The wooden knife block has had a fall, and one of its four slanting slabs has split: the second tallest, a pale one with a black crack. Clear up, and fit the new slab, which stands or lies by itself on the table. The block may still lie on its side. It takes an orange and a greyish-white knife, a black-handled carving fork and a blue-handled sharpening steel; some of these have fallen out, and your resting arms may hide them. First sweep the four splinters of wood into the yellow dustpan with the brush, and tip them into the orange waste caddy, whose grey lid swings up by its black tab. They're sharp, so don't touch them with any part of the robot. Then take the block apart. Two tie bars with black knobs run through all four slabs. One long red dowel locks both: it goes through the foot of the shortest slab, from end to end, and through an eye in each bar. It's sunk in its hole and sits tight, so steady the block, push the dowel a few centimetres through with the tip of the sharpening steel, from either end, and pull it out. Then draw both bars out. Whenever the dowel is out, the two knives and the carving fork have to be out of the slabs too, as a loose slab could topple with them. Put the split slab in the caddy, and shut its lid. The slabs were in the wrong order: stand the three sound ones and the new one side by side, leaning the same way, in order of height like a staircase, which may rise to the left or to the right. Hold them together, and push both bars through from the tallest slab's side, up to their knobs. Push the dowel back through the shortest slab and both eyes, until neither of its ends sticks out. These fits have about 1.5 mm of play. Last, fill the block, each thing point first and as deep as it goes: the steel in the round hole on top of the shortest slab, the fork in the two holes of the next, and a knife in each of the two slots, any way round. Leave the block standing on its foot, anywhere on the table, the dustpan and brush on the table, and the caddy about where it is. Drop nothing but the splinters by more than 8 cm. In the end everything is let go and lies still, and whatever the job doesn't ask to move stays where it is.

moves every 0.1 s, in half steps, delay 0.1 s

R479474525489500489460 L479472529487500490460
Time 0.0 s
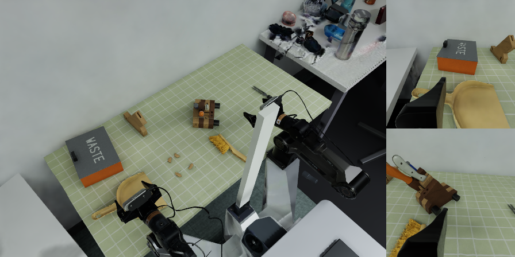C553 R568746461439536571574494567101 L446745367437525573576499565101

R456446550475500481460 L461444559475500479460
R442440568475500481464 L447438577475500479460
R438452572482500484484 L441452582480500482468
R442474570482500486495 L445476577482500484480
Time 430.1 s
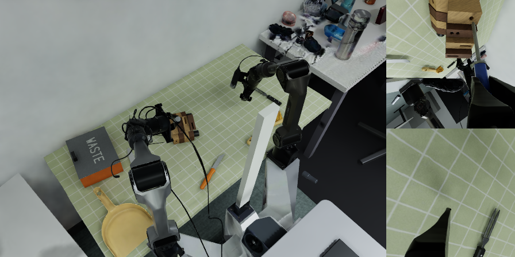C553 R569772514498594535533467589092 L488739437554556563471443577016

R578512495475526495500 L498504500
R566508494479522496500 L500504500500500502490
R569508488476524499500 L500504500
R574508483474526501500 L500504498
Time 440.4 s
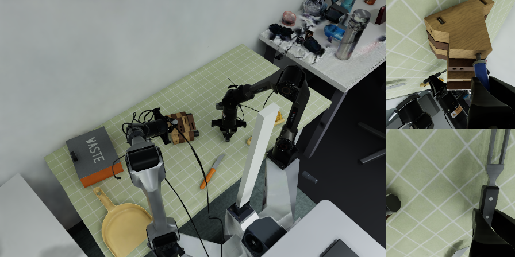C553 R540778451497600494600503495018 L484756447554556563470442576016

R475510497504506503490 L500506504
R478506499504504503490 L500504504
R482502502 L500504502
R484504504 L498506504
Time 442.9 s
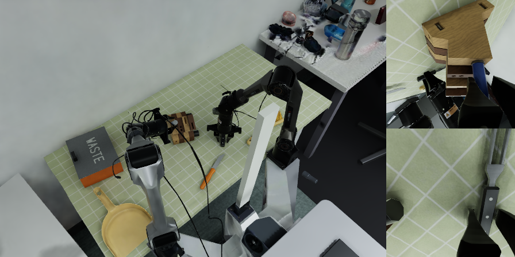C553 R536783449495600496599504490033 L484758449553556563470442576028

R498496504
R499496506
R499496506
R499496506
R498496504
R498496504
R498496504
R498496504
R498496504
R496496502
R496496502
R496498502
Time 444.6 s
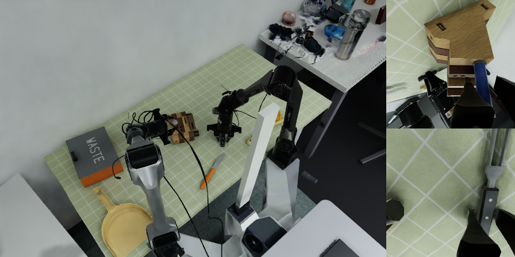C553 R535782450495600497599505491033 L482757447553556563471442576045

R498466500 L488430447509504507500
R500472500 L501438456509504507500
R502472500 L518446449510506515500
R502470500 L529454442511508523500
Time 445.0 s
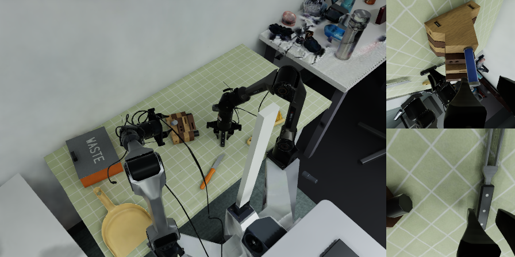C553 R535778450495600497599505491033 L480749441551556566474437573045

R500474500 L528464446509508525500
R501468508502500502500 L530480446510510531500
R502462516502498504500 L531494440509510537500
R503458528505494507500 L528508436510512545500
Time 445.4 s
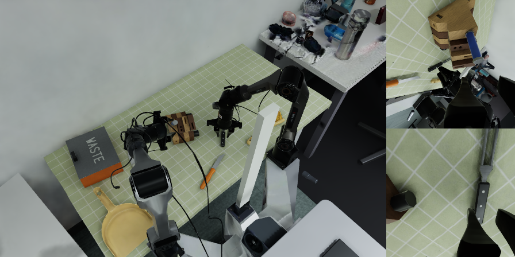C553 R535773450494600497599506491033 L484743430545560566489430571045

R507458539507492509500 L523516439510514547500
R507460543507490511500 L515524444510516549500
R506460546507490511500 L510526448510516549500
R506458546509488511500 L504528453510516549500
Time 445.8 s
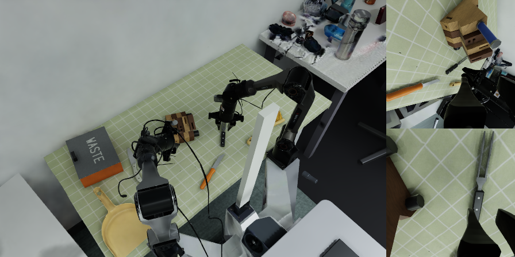C553 R536768456489599500599511495033 L487746421537566565510427568045

R506458546509488511500 L503528455512518547500
R505458544507490511500 L499528460512520547500
R505458544508490513500 L498526464514520547500
R505458544508490513500 L498524470514522547500
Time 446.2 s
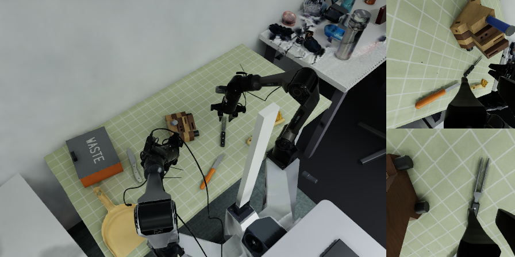C553 R537763463483598505599517502033 L488751413526571565535430562045

R505458542508490513500 L497522474516522546500
R503458542508490513500 L497520478515524544500
R503458542506490513500 L498518482517524542500
R503458542506490513500 L502514486519526542500
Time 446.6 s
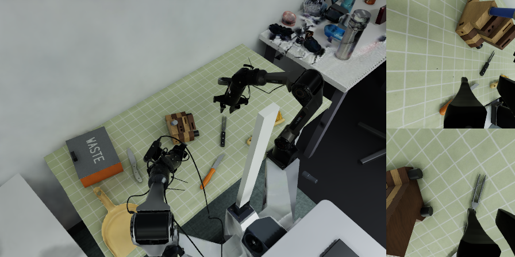C553 R539757470477597508597523508033 L487756408518572567559438552045

R503456542508490513500 L503512488519528540500
R503456542508490513500 L507510491519530540500
R503456542508490515500 L509510493519530538500
R503456542508490515500 L513508494521532538500
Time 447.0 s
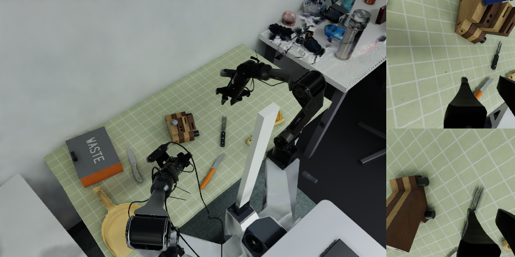C553 R540752477470595509595528514033 L487759405514570570578449536045

R501456542508488515500 L518506496522532536500
R501454542508488513500 L522506497522534536500
R501454542508488513500 L526504499522536534500
R503456542508490513500 L532506498520538532500
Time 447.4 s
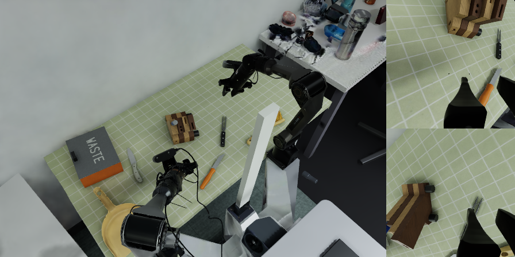C553 R541746484463592512592534520033 L490761404514566574591463516045

R503460542508490513500 L536510496518538530500
R503462542508490513500 L542516495516540528500
R501462542508488513500 L545518492515540526500
R501460542508488513500 L551522492515542524500
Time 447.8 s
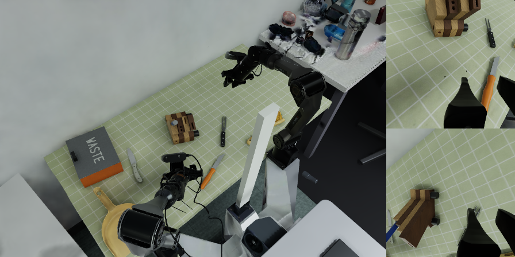C553 R543739492456589514588539528033 L496763403520562576597480490045

R501460542506488513500 L555524489513544525500
R501460542506488513500 L559530489511544523500
R501462540506490513500 L559534487506542519500
R499472528505492511500 L545526490504532514500
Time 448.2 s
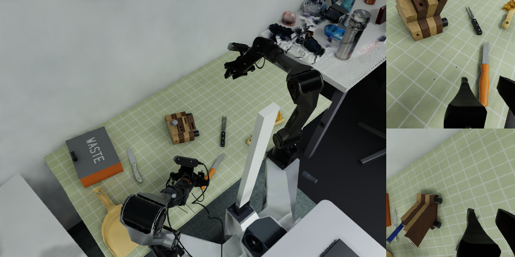C553 R544734498450586515584543533033 L504767401529562573595492470045

R498478520503494510500 L534528494499522510500
R498482516503494508500 L526530499497516508500
R498484514503496506500 L524530501497514506500
R497484512503496506500 L523522503498512504500
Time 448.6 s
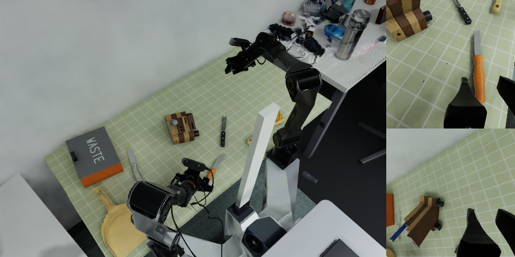C553 R544732502447583515581545537033 L508773400533565568591498459045

R499486510501498506500 L523514505498510502500
R499488510501498506500 L521510508500508502500
R499488510 L519512508498508502500
R497488510502496504500 L519512506498506502500
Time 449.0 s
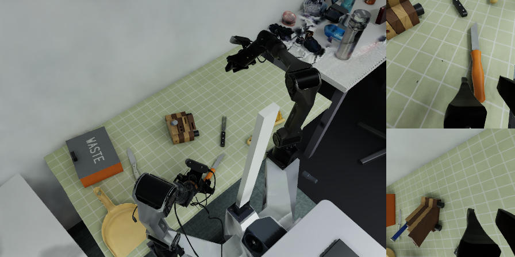C553 R545730503445582515580546538033 L510776400534568565589499454045

R497488508503496506500 L519512506500506502500
R497490506 L515506506
R498492504 L511500509
R498494502 L509496509
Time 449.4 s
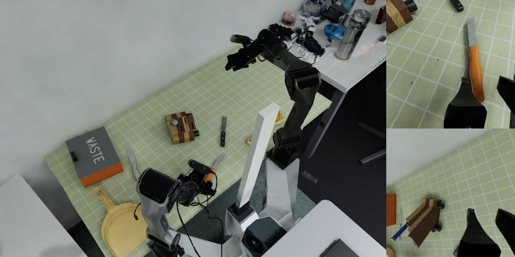C553 R545730504444582515579547540033 L512778399535570563587501451045

R498494502 L509496509
R496494502 L507496509
R496494502 L507496509
R496494502 L507496509
R496494502 L507496509
R496494502 L507496509
R498494502 L507496509
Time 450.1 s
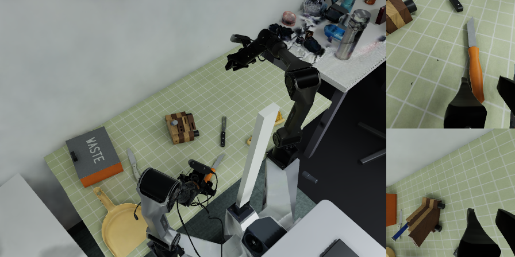C553 R544729505444581515579547540033 L512778400535570563587501451045

L507496507
L504498503
hold
hold
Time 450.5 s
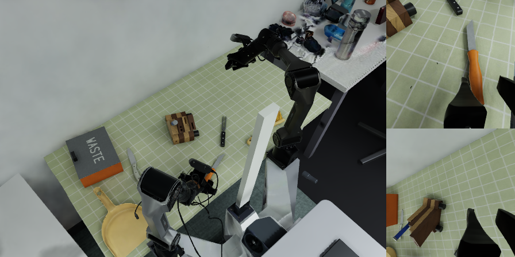C553 R544729505443581515578548540033 L513778400535569564587501451045

hold
L507512509498502498500
L512522519
L512518519
L510516519
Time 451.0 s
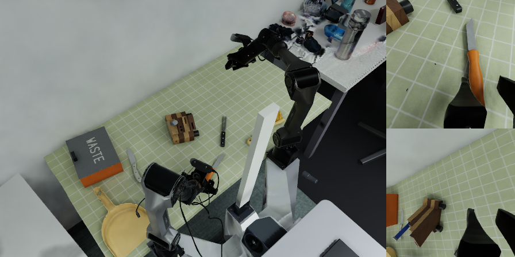C553 R544729505443581515578548540033 L514780402536569563587500450045

L508514515
L506516515
L503510512
L503508510
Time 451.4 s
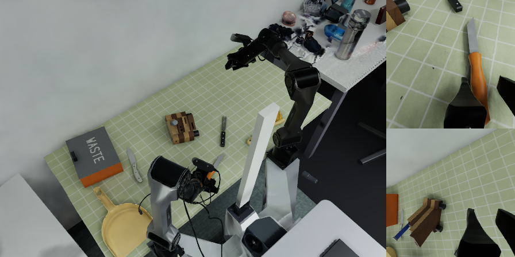C553 R544729505443581515578548540033 L516783404536569563587500450045

L505508509
L505510511
L505512511
L503508510
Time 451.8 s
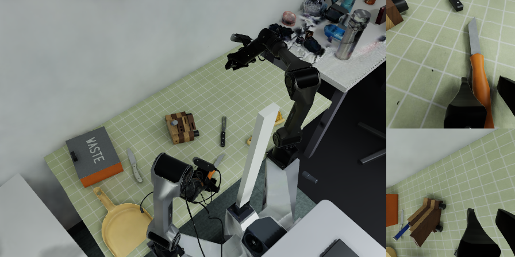C553 R544729505443581515578548540033 L517785406536569563587500450045

L501504506
hold
hold
hold
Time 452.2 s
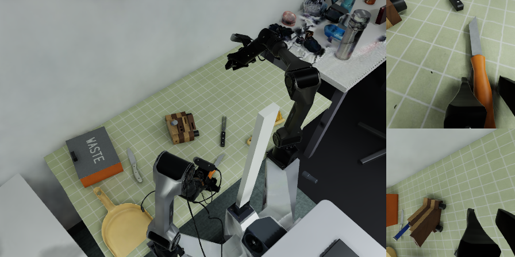C553 R544729505443581515578548540033 L517786407536569563587500450045

L500500500500500500467
L500500500500500500467
L500500500500500500480
L498500500500500500491
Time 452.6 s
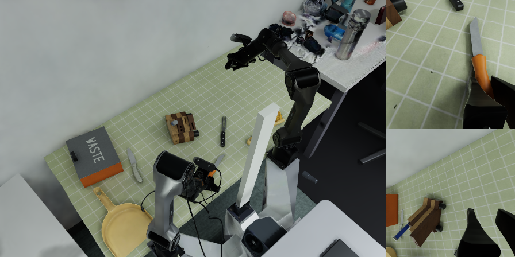C553 R544729505443581515578548540033 L517786407536569563587500450022

L498500500500500500491
L500500500500500500491
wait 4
L498472502
L498444504502498500490
L489424522501484490490
L480420537502470482490
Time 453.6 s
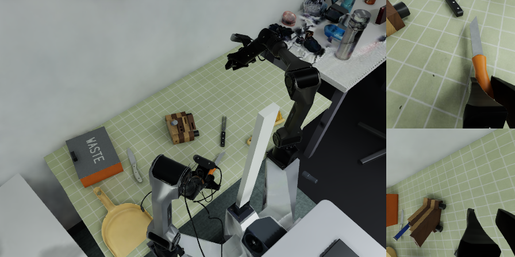C553 R544729505443581515578548540033 L517781407536568563587500451022

L471420544501460474490
L467418544500456470490
L466418538498456466490
L468416534498458464490
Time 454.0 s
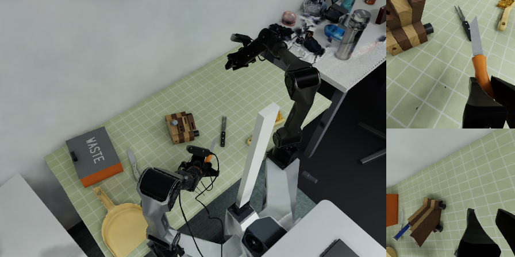C553 R544729505443581515578548540033 L513769414531563571594489468022

L469416528498460464490
L469416526497462462490
L470420520497464460490
L471420514495464458490
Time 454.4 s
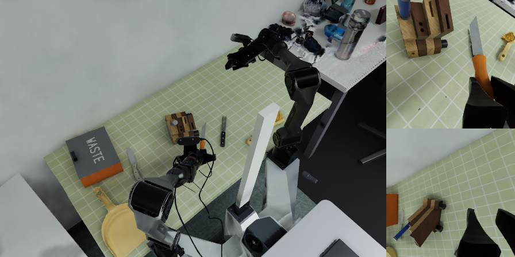C553 R544729505443581515578548540033 L508756419526558577595471490022

L475422509495468458490
L477424507493468457490
L478430503490470455490
L482434500488472455490
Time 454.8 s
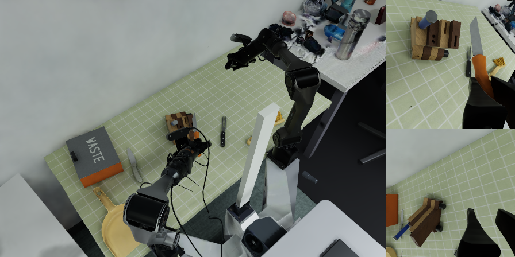C553 R544729505443581515578548540033 L504745421524555580587451508022

L485438496488474455490
L489440495486474455490
L493446493484476454490
L495450493482478454490
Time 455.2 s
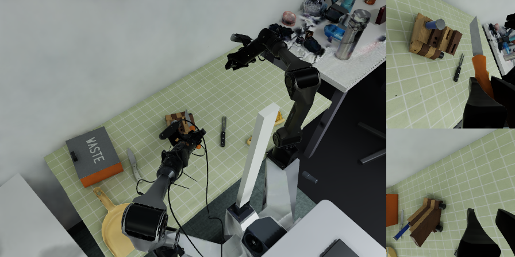C553 R544729505443581515578548540033 L501737421524555580570433525022

L499458492483482456490
L503460494480482454490
L507466493478484454490
L511468495476484455490
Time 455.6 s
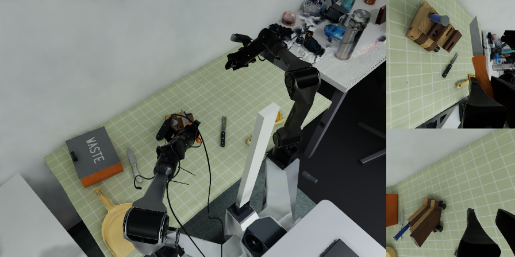C553 R544729505443581515578548540033 L501731421529557577545421541022

L514476496474486455490
L516482498472488455490
L518490500470490455490
L520492502468490456490
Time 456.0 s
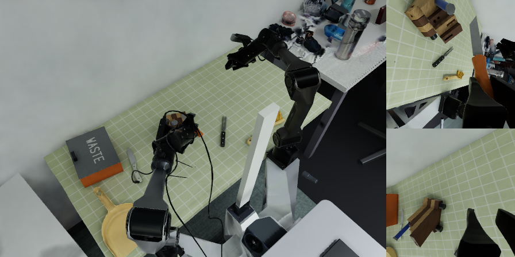C553 R544729505443581515578548540033 L503728421536560572522420555022

L522492501469490457490
L523492503469492457490
L523492503469492457490
L523492505466494456490
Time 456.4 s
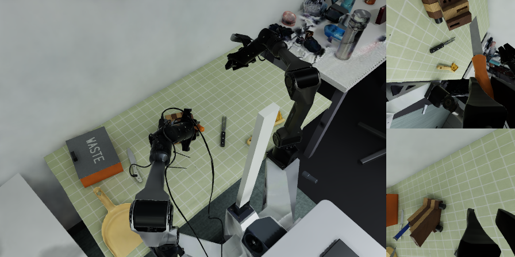C553 R544729505443581515578548540033 L506728422543562566503426567022

L521490506469494457490
L521490506469496457490
L517498506478498470490
L511506507488502483490
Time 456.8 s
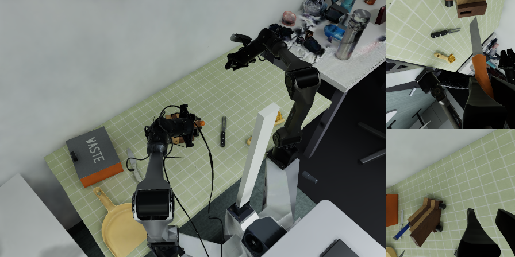C553 R544729505443581515578548540033 L509727424554562557484441579022

L509508505495502493490
L504508503
L504508503
L503510506
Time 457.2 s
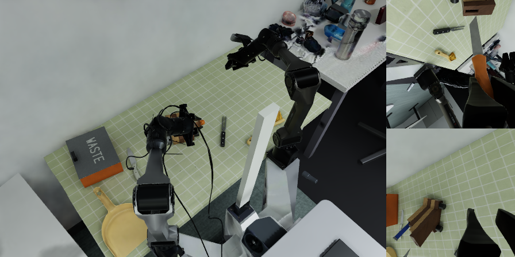C553 R544729505443581515578548540033 L509729425556562556482443580022

L503512508
L502510504
L502506500
L504502498
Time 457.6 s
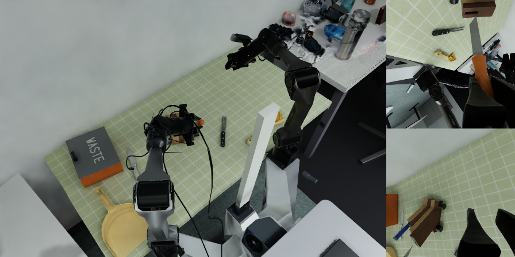C553 R544729505443581515578548540033 L509730426556562556483443580022

L504500498
L503500496
L505500495
L505500495
L505500495
L503500496
L505500495
L503500496
L503500496
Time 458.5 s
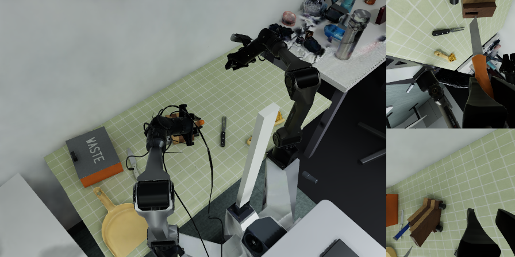C553 R544729505443581515578548540033 L509730426556561556482443580022

L503500496
L504500498
L504502500
L502504502
L500508502
L500508504500502500490
L500506502
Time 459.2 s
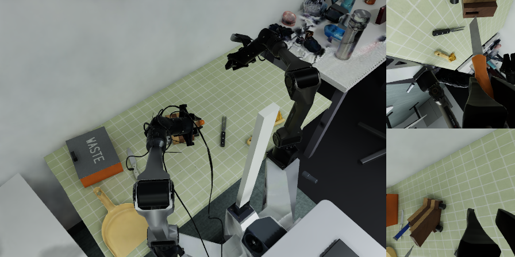C553 R544729505443581515578548540033 L509731427556561555483443580022

hold
hold
hold
L498502502
L498504504
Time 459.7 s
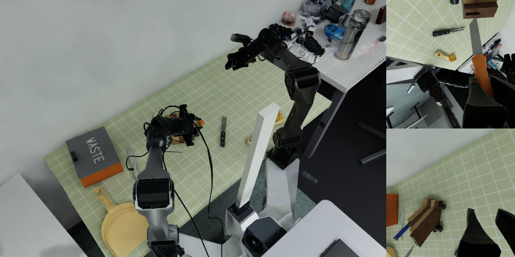C553 R544729505443581515578548540033 L509732427557561555483443580022

L498506504
L498506504
L497504504
L497506504
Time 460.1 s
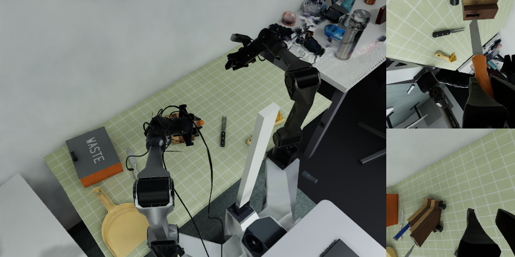C553 R544729505443581515578548540033 L508733428557561555483443580022

L498506504
L499508506
L499510508
L499512508
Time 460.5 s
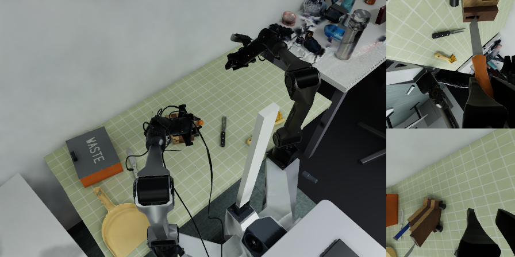C553 R544729505443581515578548540033 L508734428557561555483443580022

L499508506
L500504502
hold
hold
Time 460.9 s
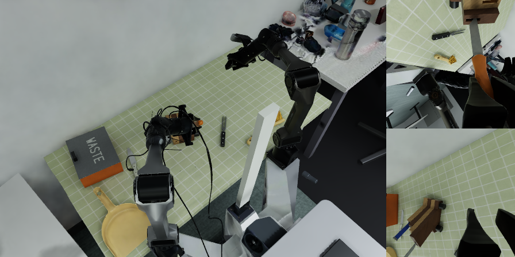C553 R544729505443581515578548540033 L508735429557561555483443580022

hold
L499510506
L497520512
L496526517
L494528519
L494528521
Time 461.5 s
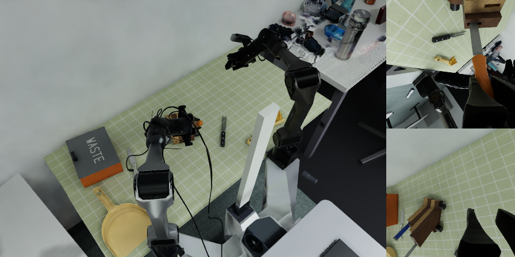C553 R544729505443581515578548540033 L508738431557561555483443581022

L494528521
L494528519
L494526519
L494526519
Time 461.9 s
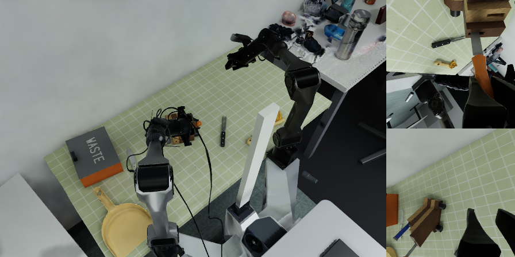C553 R544729505443581515578548540033 L507743434557561555483443581022

L496524519
L498518514
L497516512
L497512512
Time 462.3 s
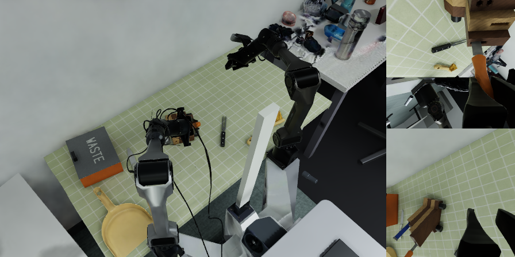C553 R544729505443581515578548540033 L506747437557561555483444581022

L495512513
L495512513
L495510513
L495508513
